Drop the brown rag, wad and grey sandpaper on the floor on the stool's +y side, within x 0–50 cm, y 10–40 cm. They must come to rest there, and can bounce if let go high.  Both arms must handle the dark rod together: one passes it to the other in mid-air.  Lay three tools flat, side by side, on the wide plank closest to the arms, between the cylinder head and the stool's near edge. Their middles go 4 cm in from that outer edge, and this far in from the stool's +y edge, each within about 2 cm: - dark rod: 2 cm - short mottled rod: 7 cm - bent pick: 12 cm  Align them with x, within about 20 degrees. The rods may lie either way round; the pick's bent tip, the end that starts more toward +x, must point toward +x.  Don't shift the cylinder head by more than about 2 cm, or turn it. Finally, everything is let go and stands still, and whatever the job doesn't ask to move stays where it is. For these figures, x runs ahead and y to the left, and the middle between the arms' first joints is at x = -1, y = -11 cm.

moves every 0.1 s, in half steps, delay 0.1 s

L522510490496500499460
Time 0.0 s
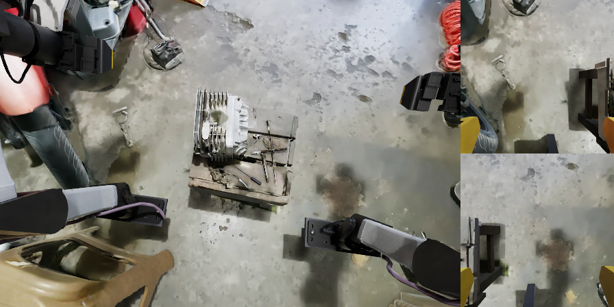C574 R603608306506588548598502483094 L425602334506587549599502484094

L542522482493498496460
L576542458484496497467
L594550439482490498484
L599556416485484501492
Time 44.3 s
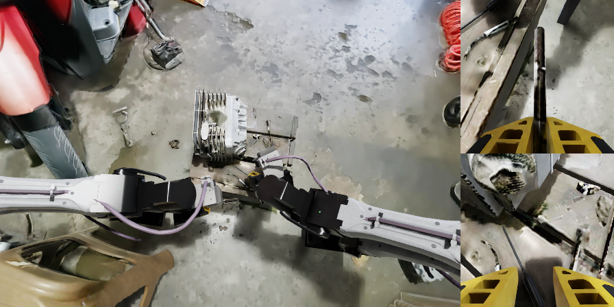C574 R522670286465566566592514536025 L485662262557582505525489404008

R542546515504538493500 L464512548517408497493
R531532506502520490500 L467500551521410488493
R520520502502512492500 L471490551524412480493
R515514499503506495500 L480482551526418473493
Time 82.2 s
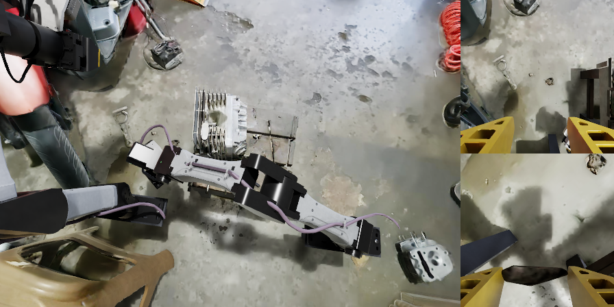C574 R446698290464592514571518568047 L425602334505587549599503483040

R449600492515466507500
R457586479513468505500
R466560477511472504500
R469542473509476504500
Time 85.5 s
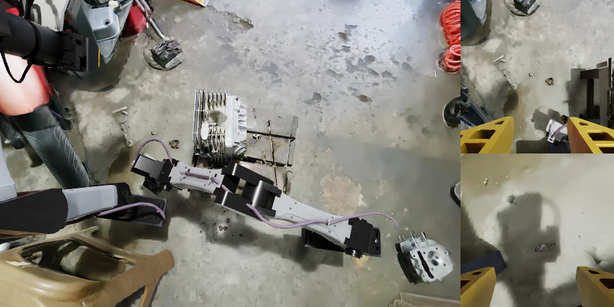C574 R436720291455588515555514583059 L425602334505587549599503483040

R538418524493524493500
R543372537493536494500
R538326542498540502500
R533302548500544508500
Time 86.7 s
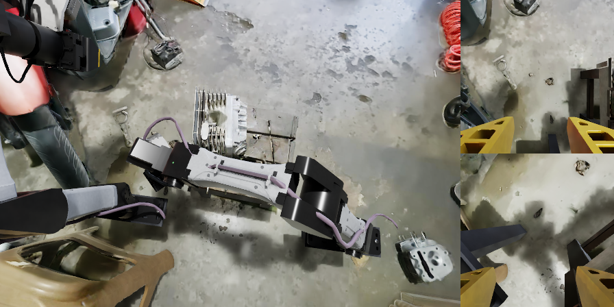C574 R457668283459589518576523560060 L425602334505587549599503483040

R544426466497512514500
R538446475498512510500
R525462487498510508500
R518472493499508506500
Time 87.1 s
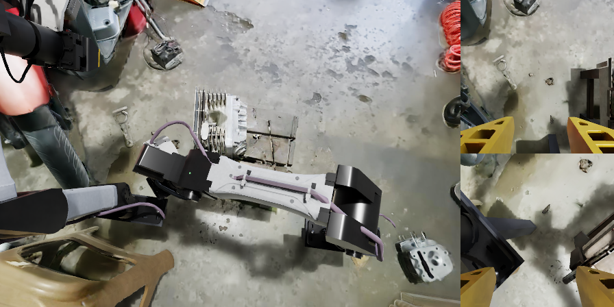C574 R462658277454587518577528557060 L425602334505587549599503483040

R513476496501506504500
R511476498501504504500
R511476498501504504500
R511476498501504504500
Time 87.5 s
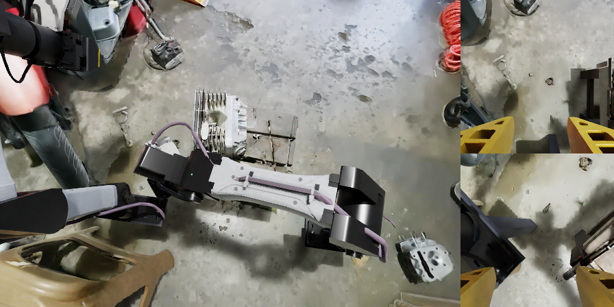C574 R462658277454587518578529556060 L425602334505587549599503483040

R511476498501504504500
R511476498503504505500
R511476498503504505500
R508476500
R508482502
R508484502
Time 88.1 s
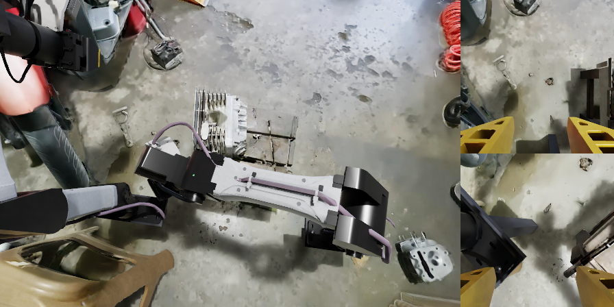C574 R463657277454587519578530556060 L425602334505587549599503483040

R508484502
R508484502
R508484502
R508484502
R508484502
R508482502
R506484501
R504490503
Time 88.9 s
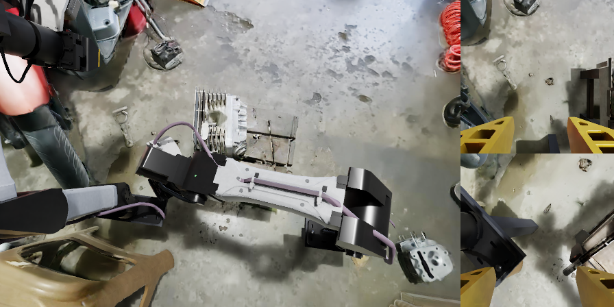C574 R463656276453586519578530555060 L425602334505587549599503483040

R504498503
hold
hold
hold
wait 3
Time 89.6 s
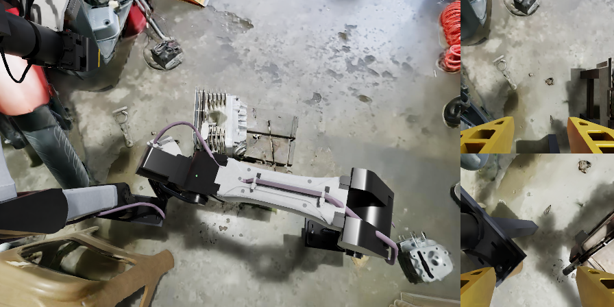C574 R463655277453586520578530555060 L425602334505587549599503483040

hold
hold
hold
hold
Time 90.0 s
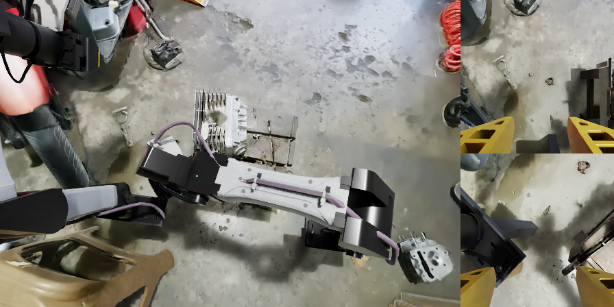C574 R464655277453586520578530555060 L425602334505587549599503483040

hold
hold
hold
hold
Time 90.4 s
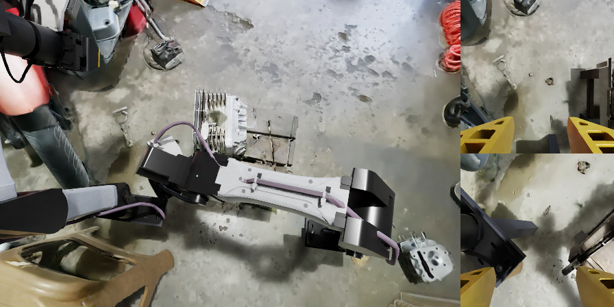C574 R464655277453586520578530555060 L425602334505587549599503483040

hold
hold
hold
hold
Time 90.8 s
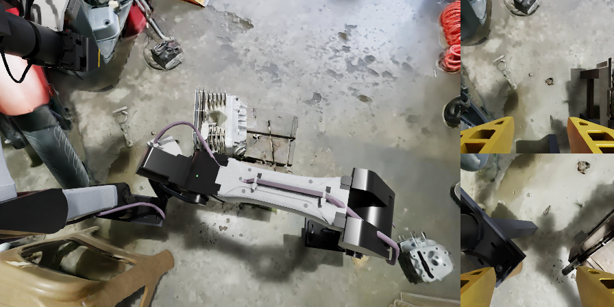C574 R464655277453586520578530555060 L425602334505587549599503483040

hold
hold
hold
hold
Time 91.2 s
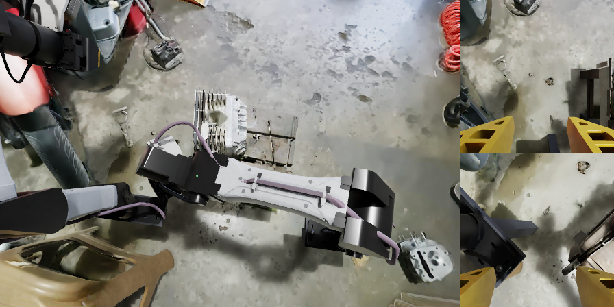C574 R464655277453586520578530555060 L425602334505587549599503483040

done
